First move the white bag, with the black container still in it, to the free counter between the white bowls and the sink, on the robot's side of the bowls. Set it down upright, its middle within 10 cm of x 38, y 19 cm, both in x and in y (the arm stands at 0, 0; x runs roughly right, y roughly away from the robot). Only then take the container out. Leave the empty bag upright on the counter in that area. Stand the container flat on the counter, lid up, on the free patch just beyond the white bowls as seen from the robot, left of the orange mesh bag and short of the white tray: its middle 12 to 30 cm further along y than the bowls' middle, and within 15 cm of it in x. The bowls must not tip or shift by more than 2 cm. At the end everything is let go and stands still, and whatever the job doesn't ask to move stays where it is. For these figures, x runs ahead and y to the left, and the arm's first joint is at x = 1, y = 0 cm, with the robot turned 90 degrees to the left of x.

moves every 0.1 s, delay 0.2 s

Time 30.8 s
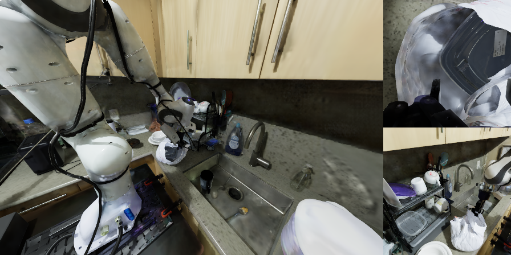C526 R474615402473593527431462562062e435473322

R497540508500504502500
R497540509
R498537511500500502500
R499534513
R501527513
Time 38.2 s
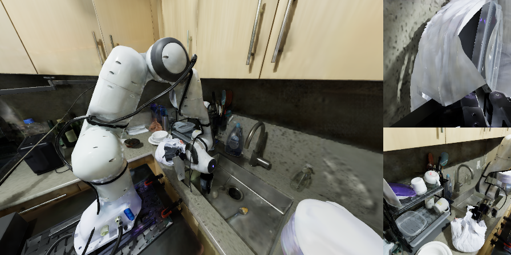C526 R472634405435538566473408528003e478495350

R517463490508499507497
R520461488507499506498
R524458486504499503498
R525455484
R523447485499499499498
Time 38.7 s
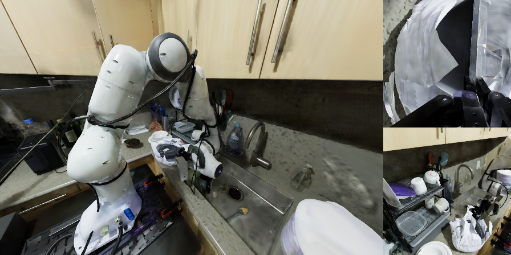C526 R479625400433528569481404520002e479493344

R519441487497499497498
R511432492496499495498
R502425496495499495498
R491420500495500495498
R482419502495500494498
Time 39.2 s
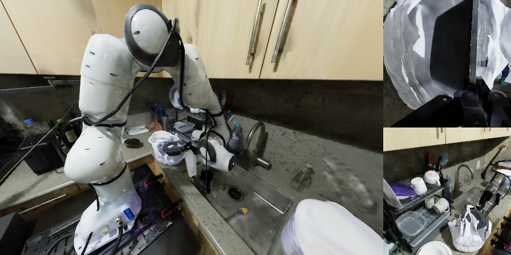C526 R489608395434534567476406525002e470485335

R480440502497500496498
R481462502498500497498
R484483501
R487495501
R490500501
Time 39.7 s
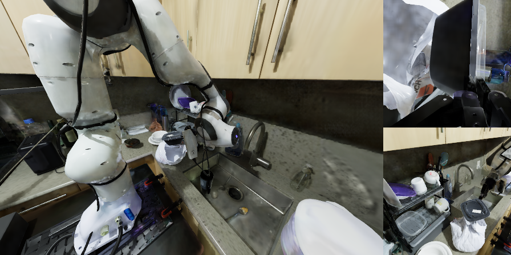C526 R487588395436540566472409529002e452475325

R492499502
R494498503
R497496502
R499496501
R501496500
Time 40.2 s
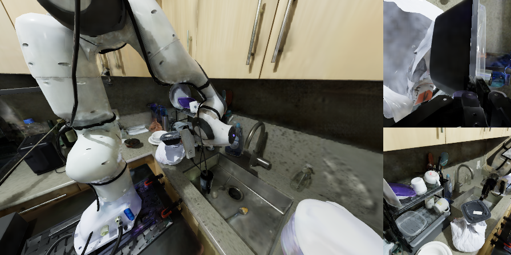C526 R484589396435541564472409529002e450475324

R501497500
hold
hold
hold
hold
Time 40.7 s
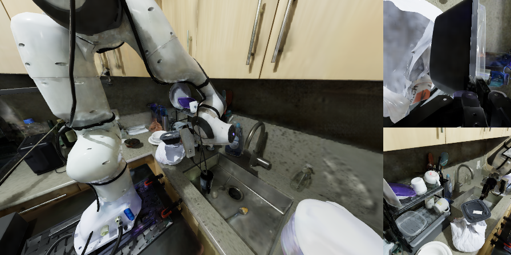C526 R485587396436541565471409529002e448474323

hold
R491499508
R482496516
R472494525501501500498
R466491532
R463490535501503500498
R461492534501504500498
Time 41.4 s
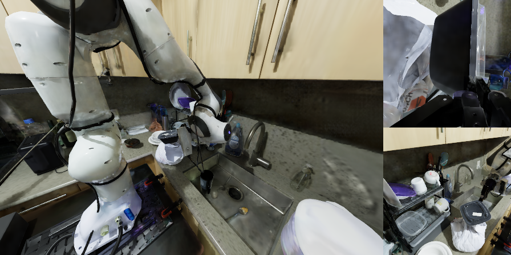C526 R478587401435540564472408529002e445474323

R461494533501504500498
R461495532501503500498
R462496532501503500498
R463497532501503500498
R463498532501503500498
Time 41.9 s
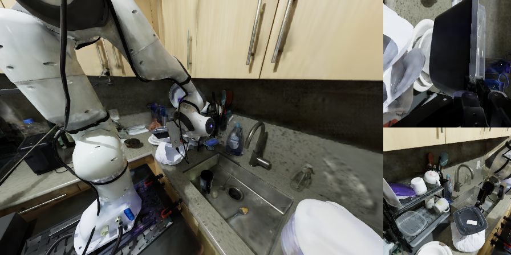C526 R463585413436540566473408529002e438473320

R462498532501503500498
R462498532501503500498
R462498532
R463497532
R463497532
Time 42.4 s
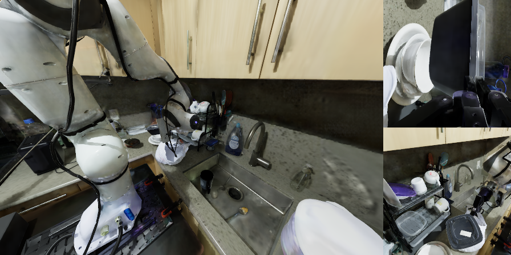C526 R448585424437539567473408529002e433473320

R463498533501503500498
R463498534501503500498
R462499534
R463499535
R464501537501502500498
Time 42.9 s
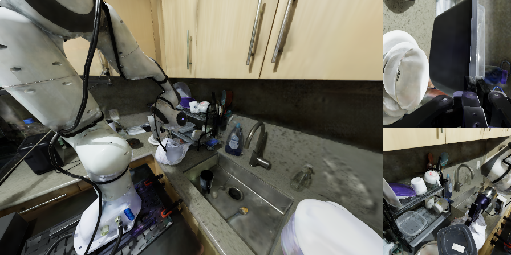C526 R433585434438539568474408529002e430473321

R464504539
R464508541
R464513542501501501498
R464517544
R464520544
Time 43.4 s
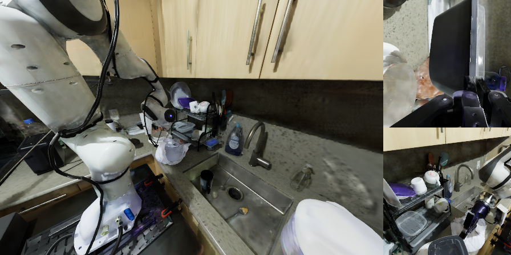C526 R419585444440539569475408530002e429473324

R464523545502501501498
R465525545
R464526545
R464527545
R464527545502501500498
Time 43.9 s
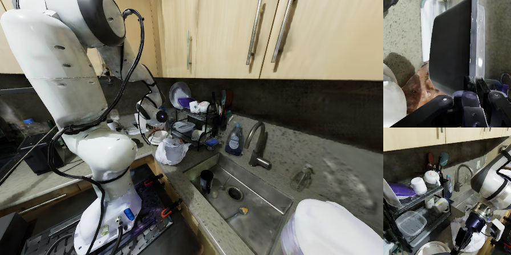C526 R406590455440539570476408530002e432475336

R463527545
R464531544502502500498
R465534543
R466536542
R472544537
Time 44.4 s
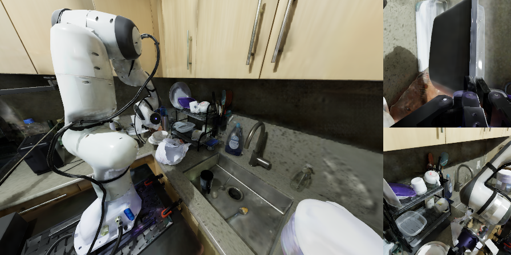C526 R393597466441538571476407529002e435480351

R478550533
R486545526
R492547522
R495545519
R496542517
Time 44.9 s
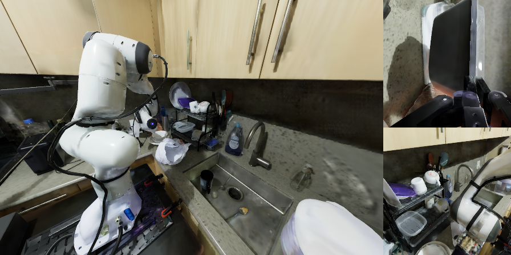C526 R385610472440538571476408530002e438488365

R496532515
R496528514502502501498
R496525513503502501498
R496523512503502501498
R496522511503502500498
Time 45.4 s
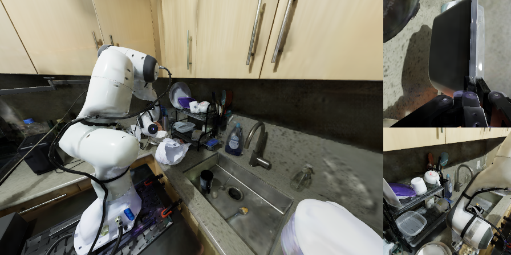C526 R385620474441539570476408531002e440495373

R497517510503501500498
R497516510503501500498
R497515510503501500498
R497516509503501500498
R497517509
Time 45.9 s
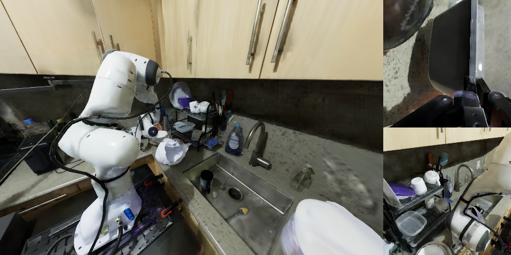C526 R385624474441539571476408531002e440498376

R497516509
R497514509503502501498
R497511509503502501498
R497509509
R497508508
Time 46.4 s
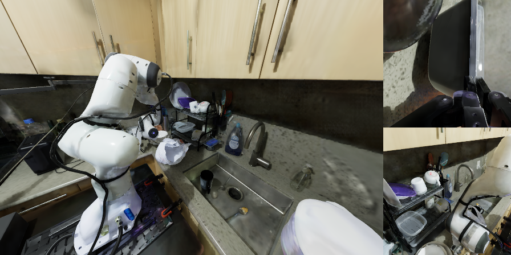C526 R385627475441539571476408531002e441500378

R497507508
R498508507
R499507505
R499504503
R500502501
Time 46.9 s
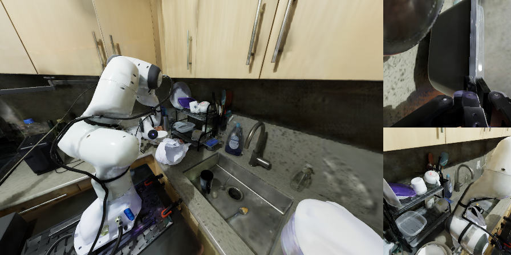C526 R384629476442536573477407529002e441501380

hold
R501501498
R501501498
R501500498
R501500498
R500500498
R500500498
R500500498
R500500498
R500500498
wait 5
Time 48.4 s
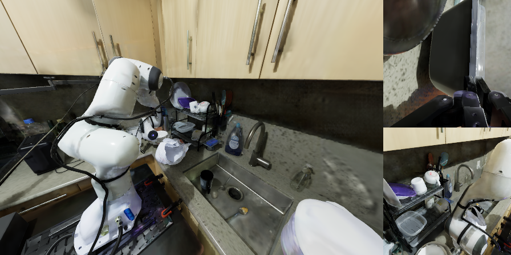C526 R384630477442537573477407529002e441502380

hold
R501502497497499498498
R503505495494500496498
R504508494492500494498
R504511494491500494498
R502511498490500494528
R501511502490501494528
R499507504493501497525
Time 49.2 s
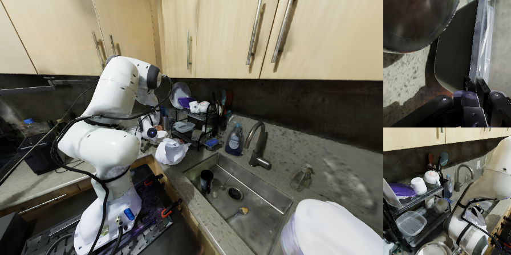C526 R385632475445547569469412535004e439501380

R498501508497501500517
R501498506499501501509
R505496504
R508493501
R509489498
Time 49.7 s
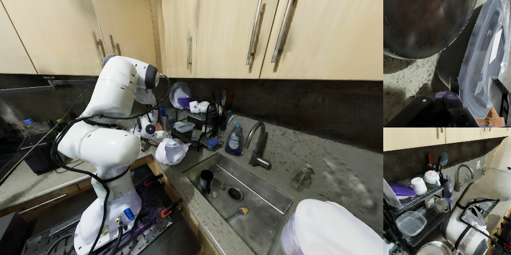C526 R385634474447554566465416541030e437501379

R511476493500501502505
R513464488500501502505
R515446484500500502508
R515432481501499503505
R514423478501498502508
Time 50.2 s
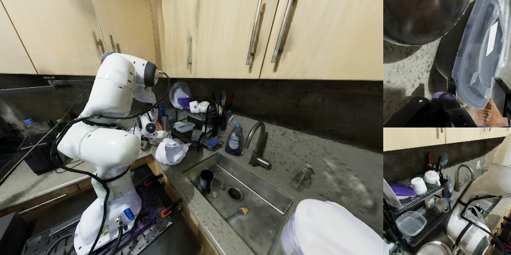C526 R388629472449554566466416542036e437496374

R514421475501498502505
R510442478
R506464482
R502484487
R500496492499498502500
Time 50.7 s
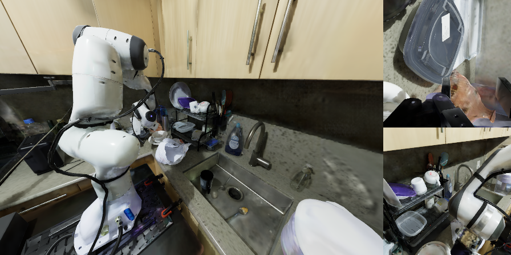C526 R393605468449553567466415541045e435484359

R499500496499498503500
R499499499
R498497501
R497497502
R497497502
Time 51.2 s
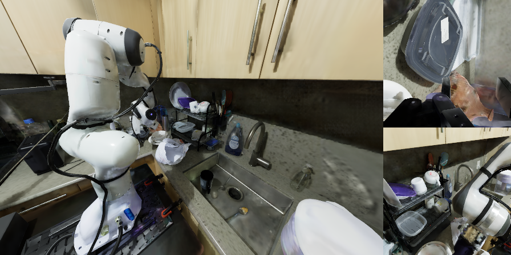C526 R393605465447554566467416542045e434481355

R498498501
hold
hold
hold
hold
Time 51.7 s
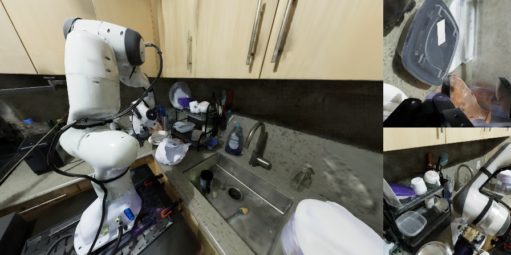C526 R393604466446553566467415541045e435481355

hold
hold
hold
hold
hold
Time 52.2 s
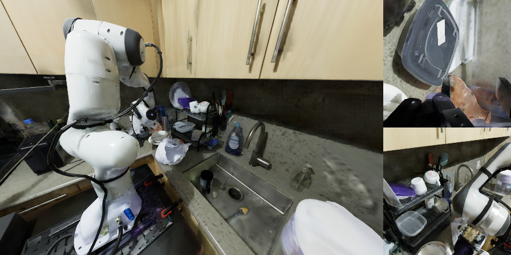C526 R393604466446553566467415541045e435481355

hold
hold
hold
hold
hold
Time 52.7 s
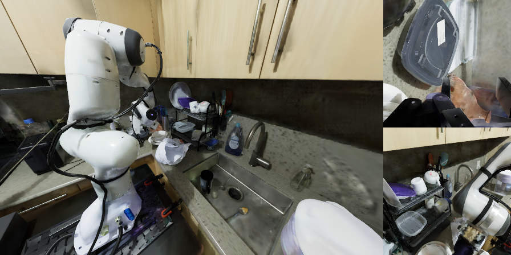C526 R393604466446553566467415541045e435481355

done
